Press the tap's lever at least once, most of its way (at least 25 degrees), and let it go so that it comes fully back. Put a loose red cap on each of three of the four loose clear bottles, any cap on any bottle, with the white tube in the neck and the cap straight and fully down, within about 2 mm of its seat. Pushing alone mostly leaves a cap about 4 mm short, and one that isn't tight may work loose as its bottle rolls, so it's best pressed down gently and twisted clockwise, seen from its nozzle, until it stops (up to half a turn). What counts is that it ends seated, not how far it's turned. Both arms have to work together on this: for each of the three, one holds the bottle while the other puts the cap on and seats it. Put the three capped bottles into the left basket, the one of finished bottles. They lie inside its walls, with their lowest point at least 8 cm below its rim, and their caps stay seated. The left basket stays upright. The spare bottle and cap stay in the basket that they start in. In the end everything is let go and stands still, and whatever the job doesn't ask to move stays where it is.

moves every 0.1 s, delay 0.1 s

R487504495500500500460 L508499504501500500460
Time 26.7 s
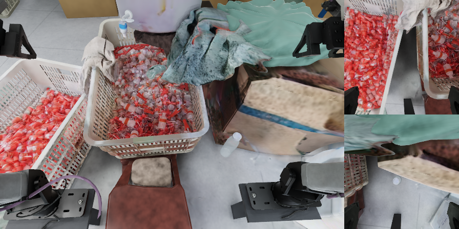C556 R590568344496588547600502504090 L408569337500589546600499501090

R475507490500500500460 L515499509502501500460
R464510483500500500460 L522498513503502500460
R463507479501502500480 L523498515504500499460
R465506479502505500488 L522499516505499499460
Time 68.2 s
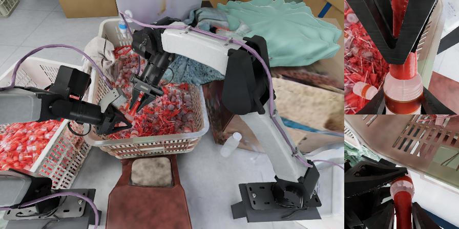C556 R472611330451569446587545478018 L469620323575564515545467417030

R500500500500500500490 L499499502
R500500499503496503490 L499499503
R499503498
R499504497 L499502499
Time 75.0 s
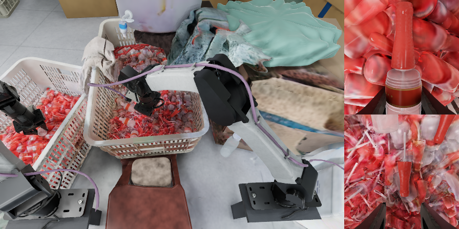C556 R479654361496595530545475586035 L364674343505600500578497562029

R499497500 L517504469487500494490
R499498500 L517504470487500494490
R499498500 L517504470487500494490
R499498500 L517504470487500494490
R499498500 L517504470487500494490
R499498500 L517504470487500494490
R499497500 L517504470488500494490
R499498500 L517504470488500494490
R499498500 L517504470487500494490
R499498500 L517504470487500494490
R499498500 L517504470488500494490
R499498500 L517504470488500494490
R499498500 L517504470487500494490
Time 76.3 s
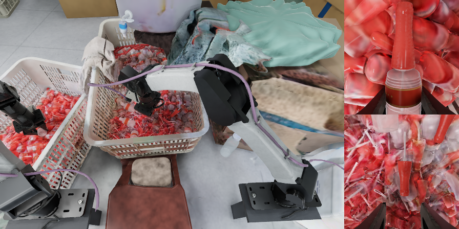C556 R480653361496595530545475586035 L364674343504600499578497562029

L517504470487500494490
L517504470488500494490
L517504470487500494490
L517504470487500494490
R497513505501500502500 L517504470488500494522
R494524510503500504500 L517504470488500494522
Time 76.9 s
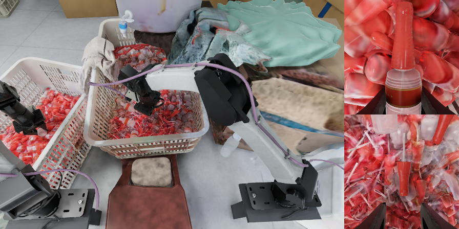C556 R479653361496595531545474586035 L364674343504600499578497562030

R493535514503500504500 L517504470488500494519
R496548515502500503500 L512501481492500495500
R501554511 L504482494497500497500
R503553508 L500469501
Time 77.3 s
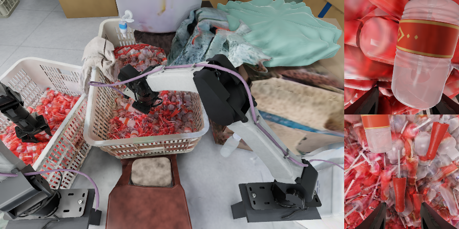C556 R476658366490593535547473584035 L368675334509599487578501562049

R502542505 L497463505
R499528504 L496458507
R499521503 L493460510504499502500
R501521501 L493464511504499502500
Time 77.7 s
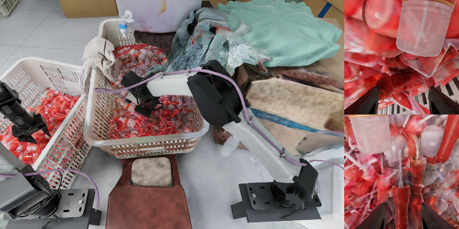C556 R476662367490593535547473584035 L369668333511598484578501562049

R503523500 L493468511504500502500
R504524499 L493472511504500502500
R504523499 L493473511505500503500
R504522498 L493474512505500503500
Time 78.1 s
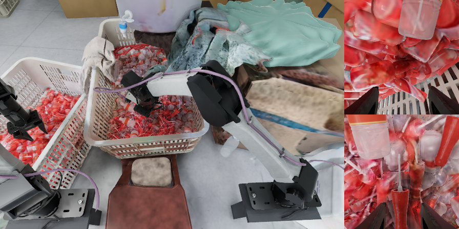C556 R476664367490593535547473584035 L370664332512598483578501562049

R504515499 L492474512506500503500
R501505500 L493474512506500503500
L492476513506500503500
L492479513506500503500
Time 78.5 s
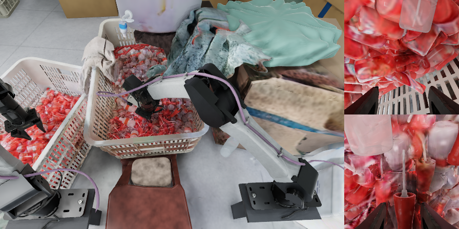C556 R477668367491594534546474585034 L370660332512598483578501562049

L492482513506500503500
L492484513506500503500
L492484513506500503500
L492484513506500503500
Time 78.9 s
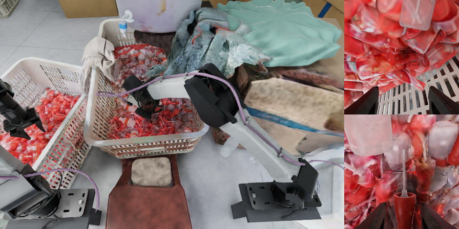C556 R477668367491594534546474585034 L369660332512598483578501562049

L493486512505500503500
L495490509504500502500
L499497504
L502501501
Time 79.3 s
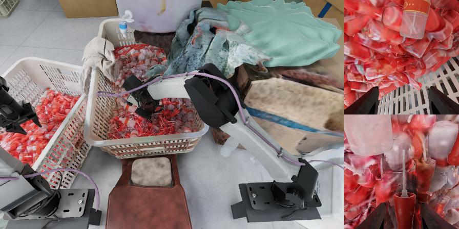C556 R477668367491594534546474585034 L367656335508599488578501562049

L502502500
L501502500
L501502500
L501502500
L501502499
L501502500
L501502499
L501502499
L501502499
L501502499
hold
L501502499
L501502500
L501502500
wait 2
R500500500500500500465
R500500500500500500465
R500500500500500500483
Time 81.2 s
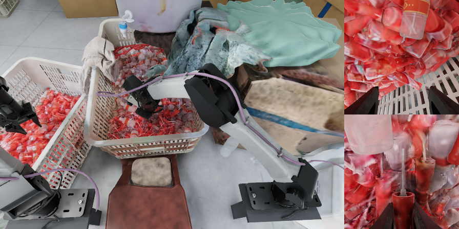C556 R477668367491594534546474585018 L367656335508599488578501562049

R500500500500500500483
R500500500500500500483
L507487499
L513474500500501499500
L516465500
R501488496 L525448503504507497500
R503476491 L533439504508513495500
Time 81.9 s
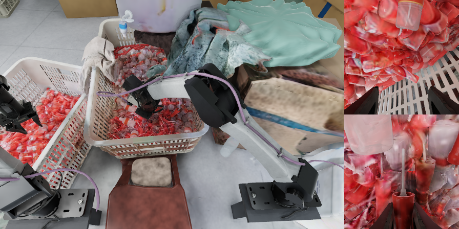C556 R477668367491594534546474585018 L371650336509599488579500561049

R505464486503497495490 L545438503508517492500
R505452484508494490490 L553441502508520490500
R502442483513491487490 L560449501506520490500
R501437483517489485490 L564454499504519490500
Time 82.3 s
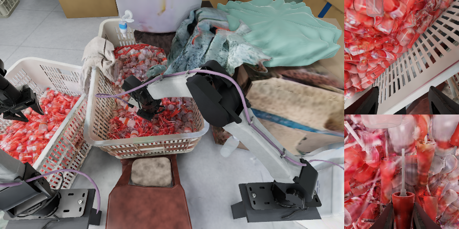C556 R480662361498594535540469586018 L384633338514599496588490546049

R505441485516490485490 L560462498502516491500
R508447490516492485490 L554467499502513493500
R511453493515493486490 L549472498501510494500
R512456492514493486490 L547476498500509495500
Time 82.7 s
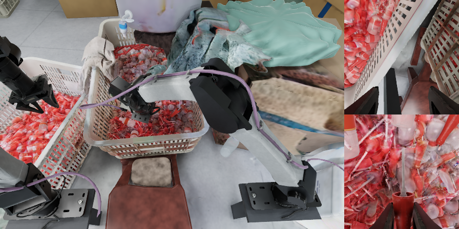C556 R479650355506588547525454585018 L401625339520598495594483530049

R512455492514493486490 L547478498500507495500
R509453490514493487490 L547479499499506496500
R508453490515493487490 L546481500499505497500
R509453490515493487490 L547482501499504497500
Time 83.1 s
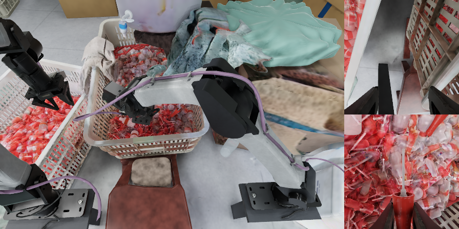C556 R481642350513582555511443582018 L416622339523597490596480521049

R510454490515493487490 L546482503500503498500
R511455490514493487490 L545484504499502498500
R511455490514493487490 L545487505499502499500
R510455490515493487490 L545491505497501499500
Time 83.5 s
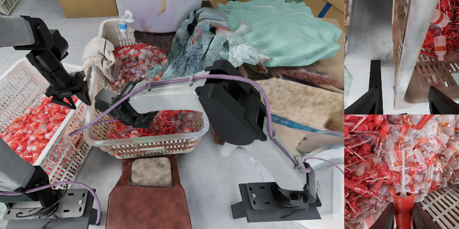C556 R483635345518575564497435576018 L431620340523596487597479514049

R510456490515493487490 L544500504495501499500
R511456490515493487490 L543506502493500500500
R511457490515493487490 L542509501492500501500
R511457491515493487490 L540513502492499501500
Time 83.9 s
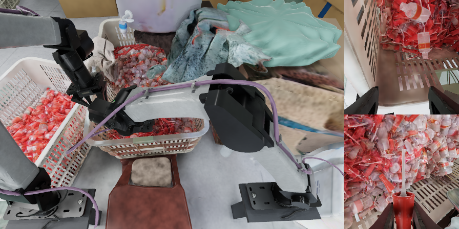C556 R485628341522565573482430569018 L445623340521595480597480511049

R510456491515492487490 L539517503492498502500
R510457491515492487490 L536520502491498502500
R510457490515492487490 L532525503491498503500
R510458491515493487490 L528527503491497503500
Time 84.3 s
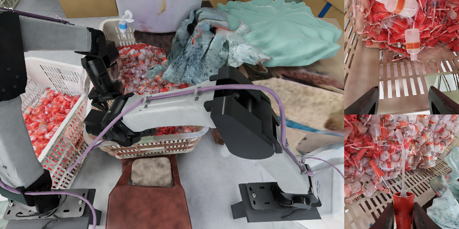C556 R487622337523555580468427560018 L456631339518593469598485511049

R509460492515493488490 L523526502491497504500
R509464495513495490490 L517520502493497503500
R508467497511496492490 L513515502495497502500
R507469498509497494490 L509512501497498501500
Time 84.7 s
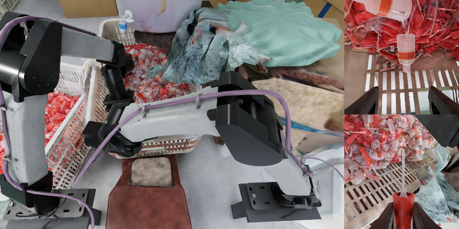C556 R488617334524546586457426552018 L462641339515591460599490514049

R506471498508497495490 L507511502498498501500
R505472498508497496490 L507510502498499501500
R504473498508497497490 L507508502
R504474499507497498490 L507506503499499500500
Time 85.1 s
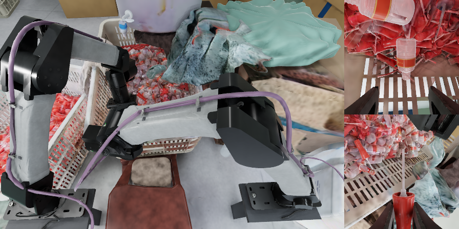C556 R489615333524543587453427549018 L463645338514590458599492515049

R504475499507498498490 L506506502499499500500
R504475499506498498490 L506506502498499501500
R503475499506498499490 L506506501
R502476499506498499490 L506503502
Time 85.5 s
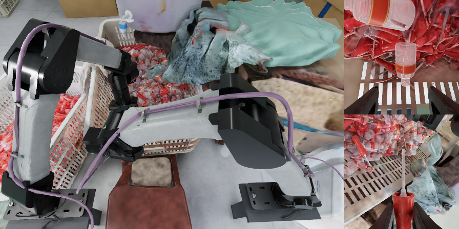C556 R489614332524541588450427547018 L463648339513589456599493515049

R502476500506498500490 L505500501
R502477500506498500490 L504498502
R502477501505498500490 L504498502
R502478501505498500490 L504498502
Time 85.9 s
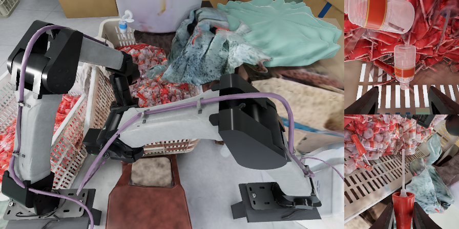C556 R489613332524540589450427546018 L464649338513589456599493515049

R501481500504499501490 L504497502
R501488500503499500490 L503497501
R501496500 L501498499
L500499497
